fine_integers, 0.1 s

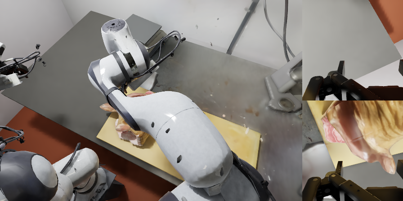R 445 227 354, 9 -1 -100, -96 26 -8, 87. L 220 689 399, 17 29 -94, -82 57 3, 88. Camera 101 -40 988, 43 21 -88, 44 -90 0
44509,22730,35391,-18711,24413,-868,8728,21989,68899,39875,-13153,25145,2630,8780

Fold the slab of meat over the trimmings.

done
